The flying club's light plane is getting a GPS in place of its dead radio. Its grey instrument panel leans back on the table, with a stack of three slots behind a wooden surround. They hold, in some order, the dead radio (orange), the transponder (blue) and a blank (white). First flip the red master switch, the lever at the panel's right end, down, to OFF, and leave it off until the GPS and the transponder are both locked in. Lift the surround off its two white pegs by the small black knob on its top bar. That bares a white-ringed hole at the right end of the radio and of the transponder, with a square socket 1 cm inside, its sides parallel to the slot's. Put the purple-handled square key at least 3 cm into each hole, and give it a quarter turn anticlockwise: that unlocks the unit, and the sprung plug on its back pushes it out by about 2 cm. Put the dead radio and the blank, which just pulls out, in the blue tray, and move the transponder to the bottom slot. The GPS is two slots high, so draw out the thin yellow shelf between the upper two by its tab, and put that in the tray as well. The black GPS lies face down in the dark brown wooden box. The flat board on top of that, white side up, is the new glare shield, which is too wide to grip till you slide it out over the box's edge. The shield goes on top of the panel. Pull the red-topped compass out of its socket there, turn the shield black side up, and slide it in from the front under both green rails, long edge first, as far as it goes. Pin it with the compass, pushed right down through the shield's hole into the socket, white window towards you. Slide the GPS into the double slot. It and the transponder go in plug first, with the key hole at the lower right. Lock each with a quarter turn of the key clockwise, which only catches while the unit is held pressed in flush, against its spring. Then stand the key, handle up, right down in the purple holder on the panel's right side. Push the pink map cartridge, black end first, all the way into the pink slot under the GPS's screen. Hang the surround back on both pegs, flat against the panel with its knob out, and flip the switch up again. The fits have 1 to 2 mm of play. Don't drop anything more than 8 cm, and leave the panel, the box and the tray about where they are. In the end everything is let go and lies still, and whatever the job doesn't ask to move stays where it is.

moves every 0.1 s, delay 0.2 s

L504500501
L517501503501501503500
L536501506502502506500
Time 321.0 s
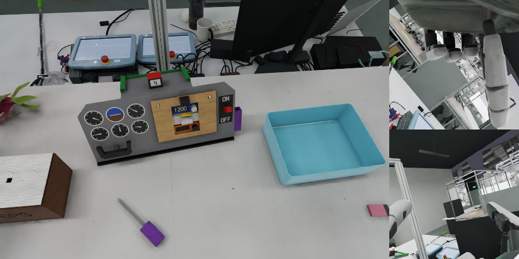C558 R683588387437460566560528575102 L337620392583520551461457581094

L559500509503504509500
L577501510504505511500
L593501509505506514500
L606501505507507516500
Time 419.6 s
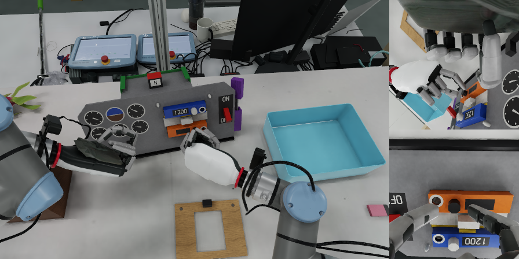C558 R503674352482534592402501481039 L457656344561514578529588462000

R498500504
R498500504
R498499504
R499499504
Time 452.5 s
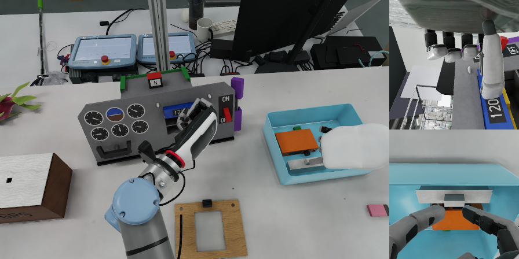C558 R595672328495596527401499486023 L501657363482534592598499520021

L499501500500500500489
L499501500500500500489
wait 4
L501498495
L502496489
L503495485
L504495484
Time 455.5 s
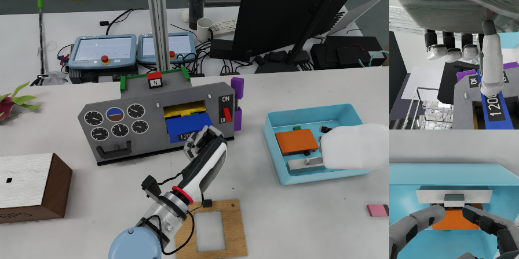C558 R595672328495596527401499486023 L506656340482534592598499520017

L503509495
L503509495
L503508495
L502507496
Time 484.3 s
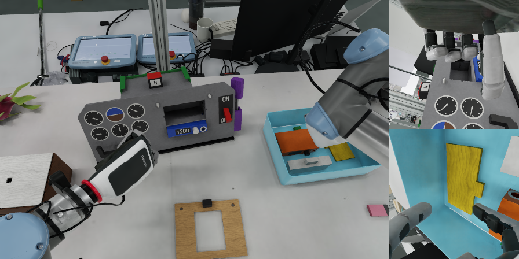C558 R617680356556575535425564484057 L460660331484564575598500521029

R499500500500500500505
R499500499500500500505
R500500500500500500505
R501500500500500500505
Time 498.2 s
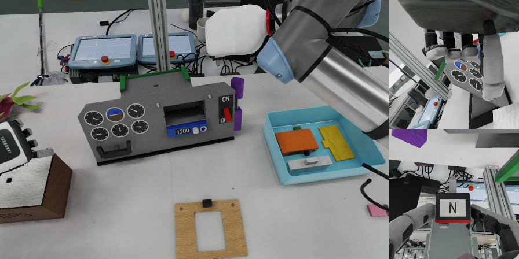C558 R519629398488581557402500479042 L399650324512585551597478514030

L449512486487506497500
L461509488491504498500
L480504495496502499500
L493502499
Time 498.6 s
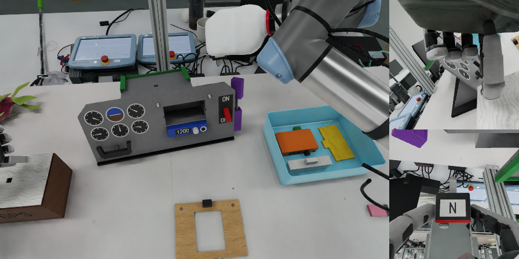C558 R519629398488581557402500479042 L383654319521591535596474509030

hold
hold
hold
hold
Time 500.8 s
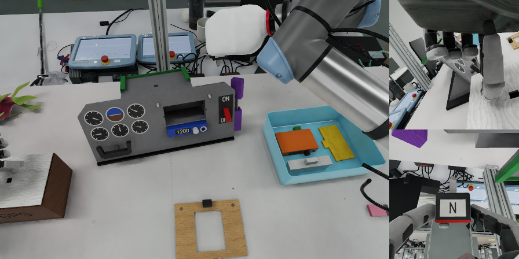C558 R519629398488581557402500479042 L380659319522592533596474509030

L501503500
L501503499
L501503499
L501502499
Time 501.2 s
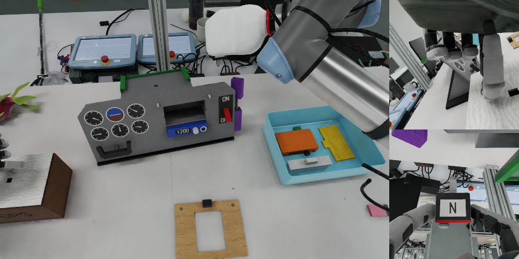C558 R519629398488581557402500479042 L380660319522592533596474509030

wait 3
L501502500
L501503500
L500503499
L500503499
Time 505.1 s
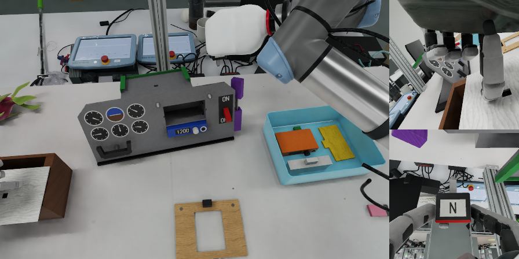C558 R519629398488581557402500479042 L381660306522591534596473508030

L499502497
L499502498
L499496498
L499490498
L500490498
L501488500
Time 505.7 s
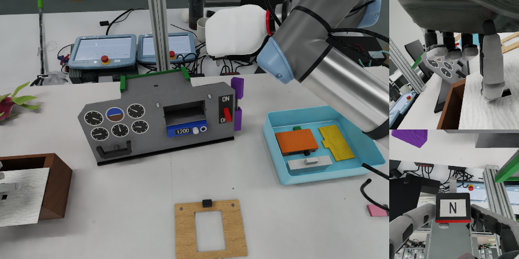C558 R519629398488581557402500479042 L381660304522592533596474508030

L501487500
L500488501
L501493501
L501498501
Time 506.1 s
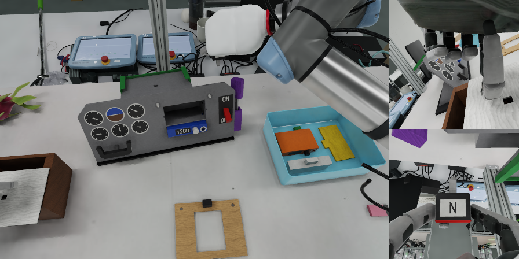C558 R519629398488581557402500479042 L381656304522592533596474509030

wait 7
L504500500
L517499500500499500500
L535498499500498499500
L553498497501497498500
L565497493501497498500
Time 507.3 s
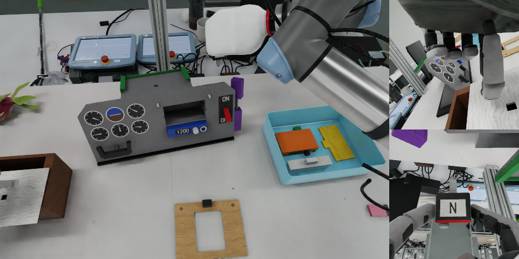C558 R519629398488581557402500479042 L384655304522592533596474509030

L572496486502496499500
L574494478501496500500
L570494470502495501500
L562492464501494502500
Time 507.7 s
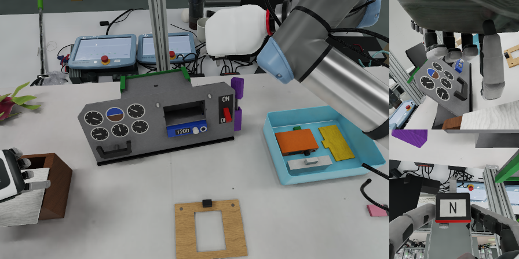C558 R519629398488581557402500479042 L407653302522591536595472513030

L551489459502494504500
L538486456501494505500
L525485456501495506500
L512485458501495507500
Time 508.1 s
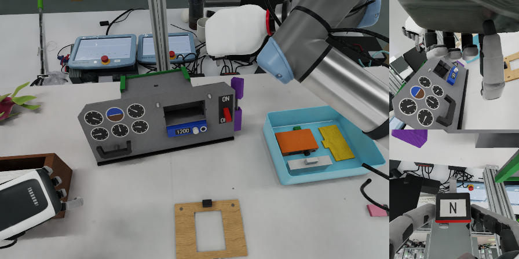C558 R519629398488581557402500479042 L428650289516591539595475520030

L502486464502496507500
L496487470502497507500
L492489476501498506500
L492491483501498505500
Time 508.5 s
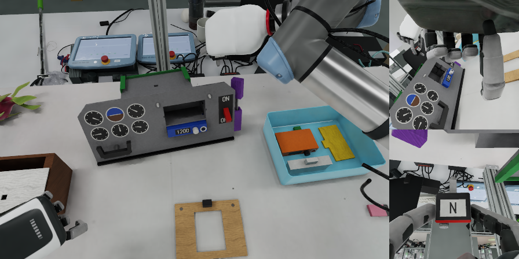C558 R519629398488581557402500479042 L433644275506591542595482525030

L493495489500499503500
L497498495
L499500498
hold
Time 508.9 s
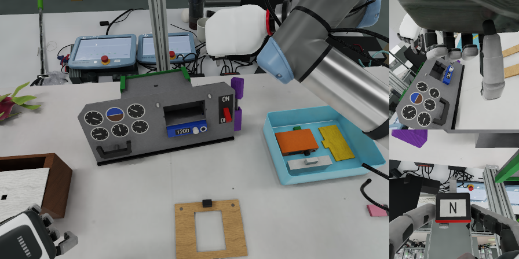C558 R519629398488581557402500479042 L430641270500590543595487527030

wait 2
L495508500501500504500
L480529502503502515500
L456556505507505532500
L434572507510509547500
L419570508512513558500
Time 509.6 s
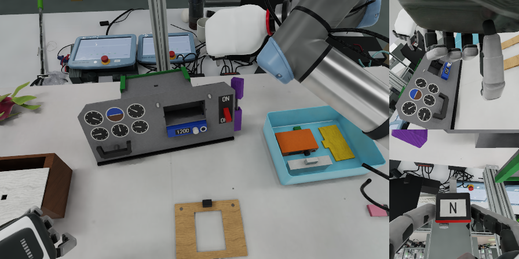C558 R519629398488581557402500479042 L425647270490589544597497526030

L413555509512518565500
L418534511511522569500
L433511513509525569500
L455495513506526565500
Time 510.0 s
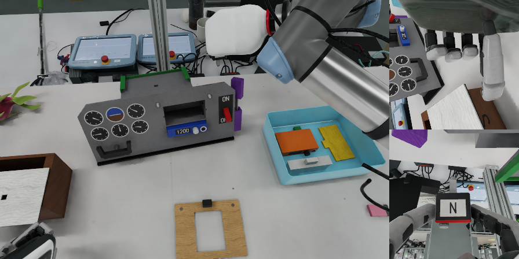C558 R519629398488581557402500479042 L397669273445557561578561514030

L475485512503524556500
L491485509502519544500
L499489505501512528500
L502495502500506513500
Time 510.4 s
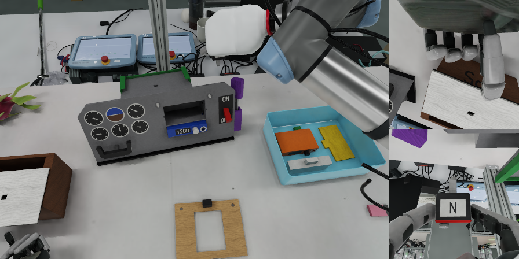C558 R519629398488581557402500479042 L381669277441509580521598505030

L501498500500502503500
hold
hold
hold
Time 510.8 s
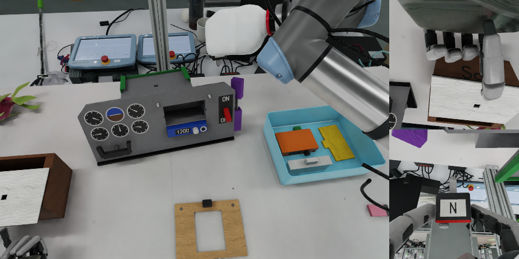C558 R519629398488581557402500479042 L381666278449495586498600504030

hold
L497501505
L490500517
L486499522
L490498516
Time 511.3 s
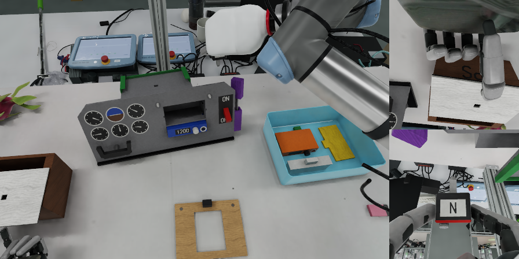C558 R519629398488581557402500479042 L380666279449495586498600505030

L497499505
hold
hold
hold
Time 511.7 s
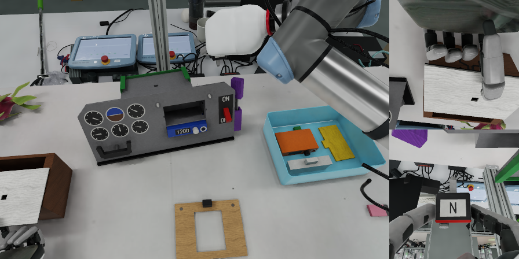C558 R519629398488581557402500479042 L377666284449495586498600505030

L500500501500500500467
L500500500500500500466
L500500500500500500492
hold
hold
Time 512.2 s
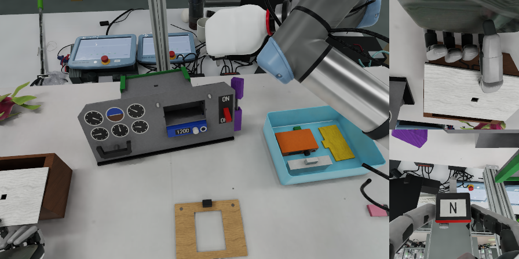C558 R519629398488581557402500479042 L377666284449495586498600505005

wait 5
L500494500
L500488500
L500489500
L500489500
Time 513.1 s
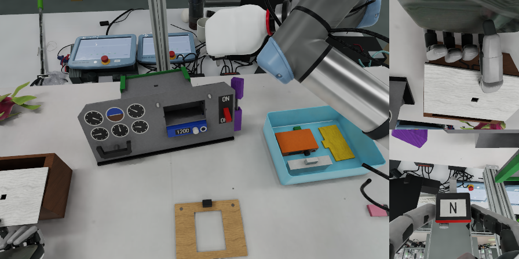C558 R519629398488581557402500479042 L377665284449495586498600505005

L500487500
L500488500
L500495500
hold
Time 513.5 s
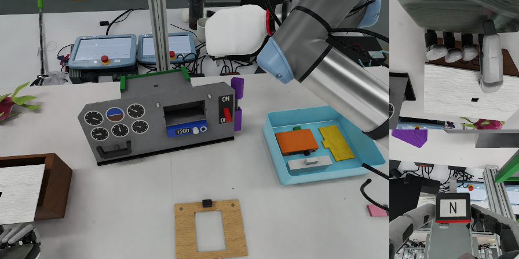C558 R519629398488581557402500479042 L377660284449495586498600505005

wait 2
L505497502502502497500
L519487506506507488500
L533470510512511477500
L537449511516511469500
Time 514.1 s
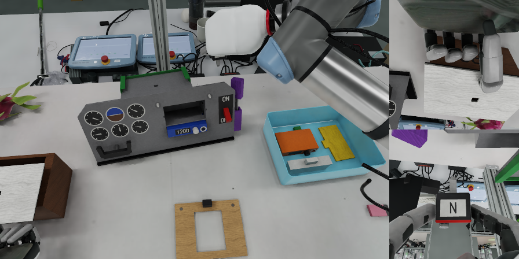C558 R519629398488581557402500479042 L379659284450495587500600506005

L527436509517507468500
L513436506515503473500
L502454504510500482500
L499478502505499492500
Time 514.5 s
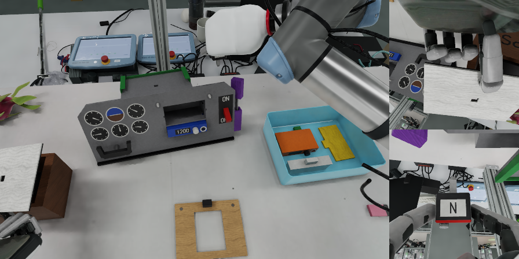C558 R519629398488581557402500479042 L390641288458494591536590523005

L499494501
hold
hold
hold
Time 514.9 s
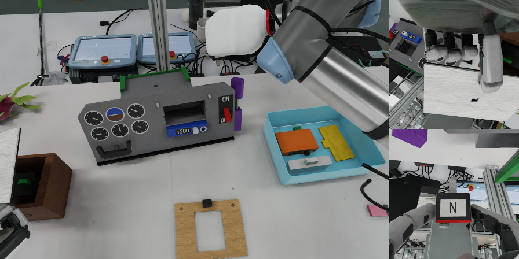C558 R519629398488581557402500479042 L390633289457492590546584529005

L503503501499500497500
L514509506497499490500
L532514514496499479500
L553510525496500470500
L572497535497503463500
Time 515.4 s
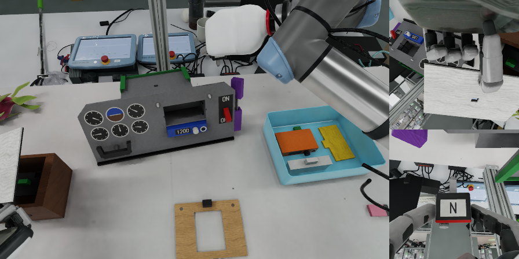C558 R519629398488581557402500479042 L393635290456498590552581528005

L587474543500507461500
L591451546504510461500
L585434542508512466500
L567433534509511473500
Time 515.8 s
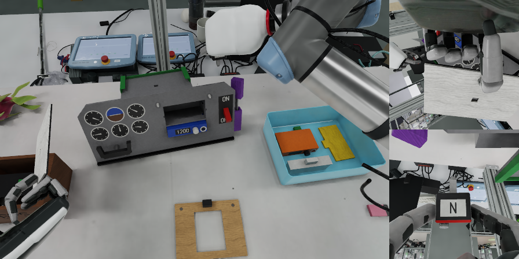C558 R519629398488581557402500479042 L419632302465518592583551522005

L542449521507508483500
L518474510504503492500
L504492502
hold
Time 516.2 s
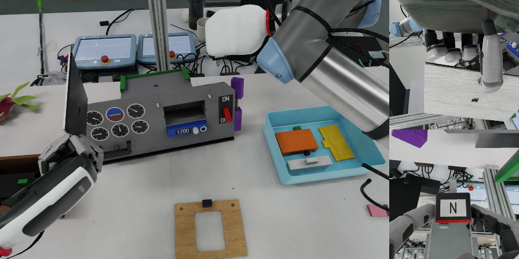C558 R519629398488581557402500479042 L441612313481517597597521515005

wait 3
L501500501
L504500502500500498500
L508500504500499496500
L512500507501498492500
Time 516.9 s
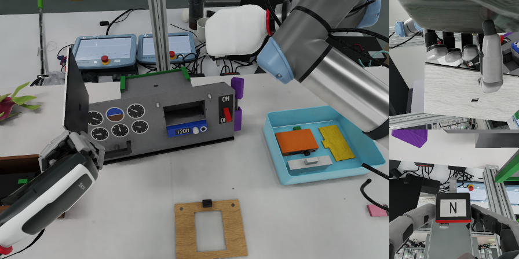C558 R519629398488581557402500479042 L441611314482516597597520515005

L515500510501497490500
L519501511501498488500
L522501513500497486500
L524500514501497484500
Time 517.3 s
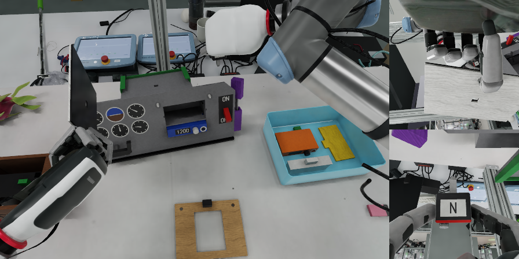C558 R519629398488581557402500479042 L446611316481517597598510517005

L525500516501496481500
L525501516501496480500
L525502517500496478500
L525502517500496478500
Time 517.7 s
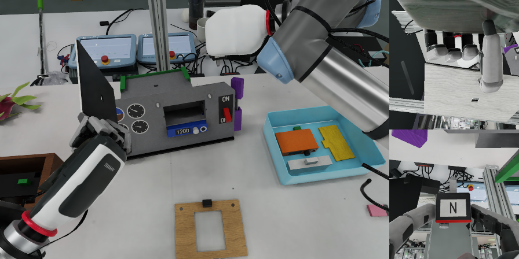C558 R519629398488581557402500479042 L454611321481520596597489521005

L525503516500497476500
L524503517500497475500
L522505516499497474500
L520506516499497474500
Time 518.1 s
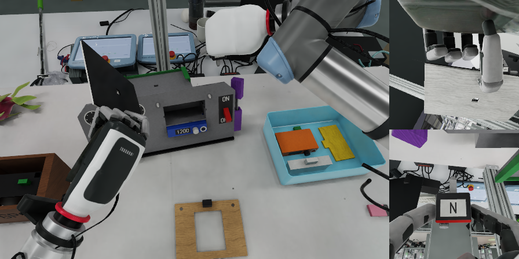C558 R519629398488581557402500479042 L463612327483525595589462525005

L518507515499497474500
L517509515499498474500
L516510514498499473500
L514511513498499473500
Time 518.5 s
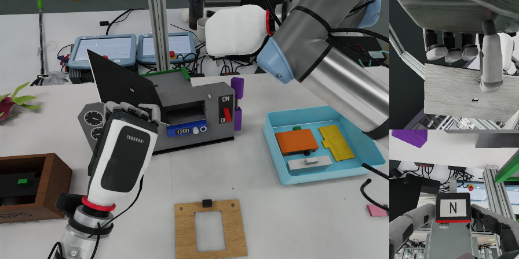C558 R519629398488581557402500479042 L470615333489530595571436529005

L512511512498499474500
L510511512498500475500
L510512510498501476500
L508512510498501476500
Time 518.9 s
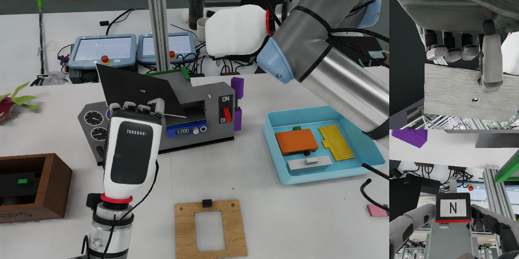C558 R519629398488581557402500479042 L475618337497534594549419531005

L507512509498500478500
L506511508498501479500
L505510507498501481500
L504509506498502483500
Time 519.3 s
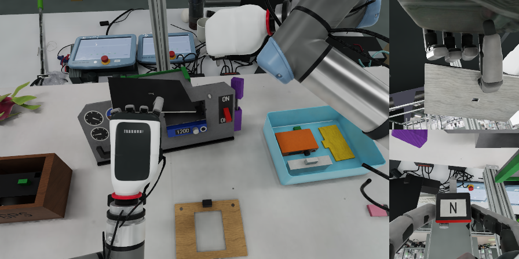C558 R519629398488581557402500479042 L478623340509535593524408532005

L503508506499501485500
L503507505499501487500
L502505504499501490500
L501503503499501493500
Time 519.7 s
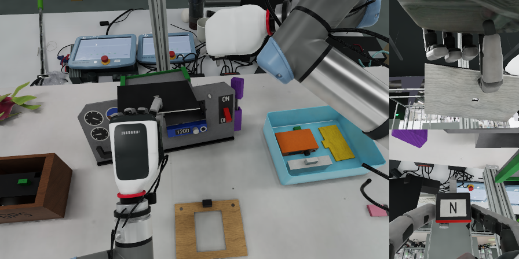C558 R519629398488581557402500479042 L479627342519534592502406534005

L500502502500500496500
L500501502
hold
hold
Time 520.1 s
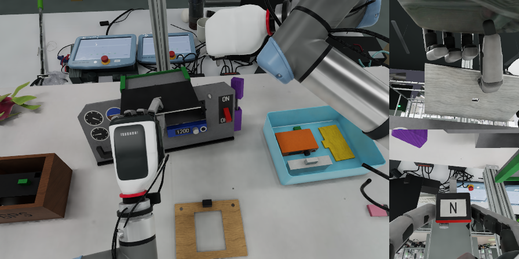C558 R519629398488581557402500479042 L480629343522533592494406535005

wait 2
L500501501
L500504500
L500505500
L500504500499500499500
L500503500
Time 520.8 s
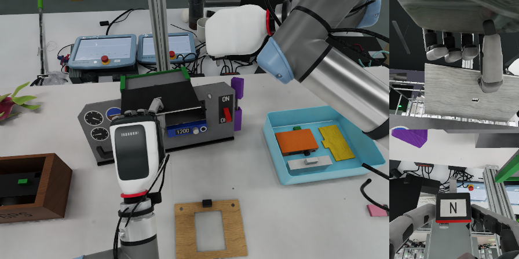C558 R519629398488581557402500479042 L480629343522533592494406535005

L500503500
L500502500
L500503500
L500503501
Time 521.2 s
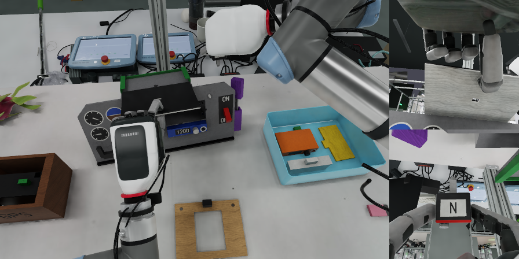C558 R519629398488581557402500479042 L480631343522533592493407535005

L500503501
L500503502
hold
hold
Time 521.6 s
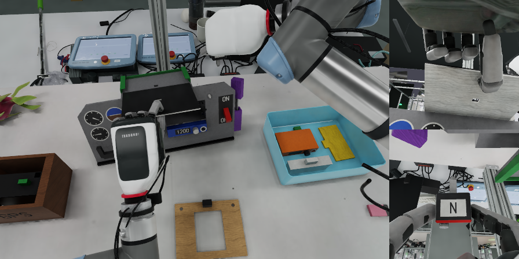C558 R519629398488581557402500479042 L480632344522533592493407535005

L500501501
L499502502
L499502502
L499502502
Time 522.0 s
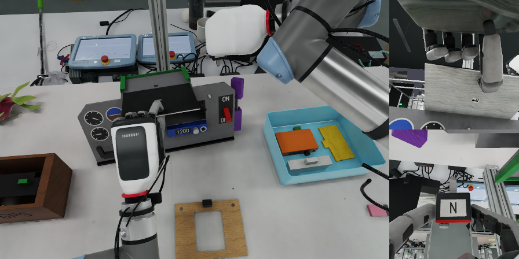C558 R519629398488581557402500479042 L480632344522533592493407535005

L500502501
hold
hold
hold
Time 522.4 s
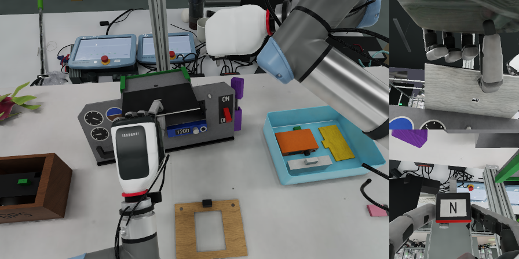C558 R519629398488581557402500479042 L479633345522533592493407535005

L499502502
L499503505501499500500
L498504508
L498504509
L498503509
L498504510
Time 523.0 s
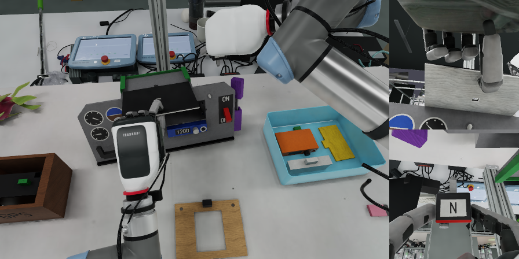C558 R519629398488581557402500479042 L479634347521532592493406535005

L498504512501500501500
L497505514
L498504510
L498503510
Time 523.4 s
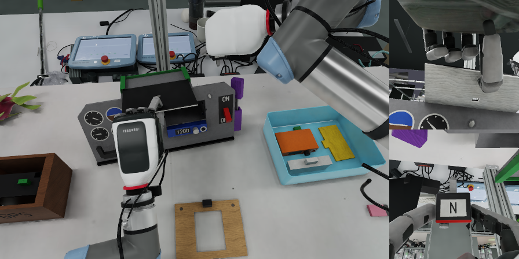C558 R519629398488581557402500479042 L478636350521532592493406534005

L498504511
L497505515
L497505514501500500500
L497505513
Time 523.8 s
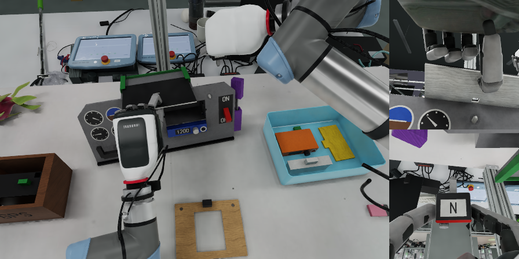C558 R519629398488581557402500479042 L477637354521532592494406534005

L498504512
L498503510
L498503509
L498503508
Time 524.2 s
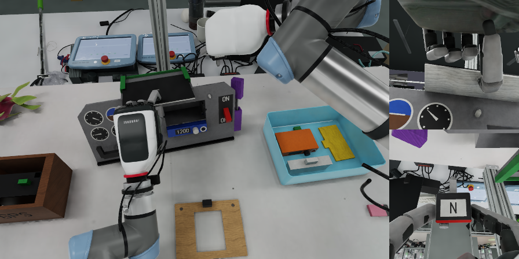C558 R519629398488581557402500479042 L476639358521531593494406533005

L499503508
L499502508
L499502507
L498502506
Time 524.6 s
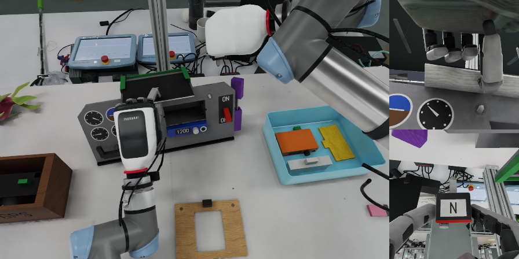C558 R519629398488581557402500479042 L476640362521531593494406533005

L499502505
L499501504
L499501504
L499501504
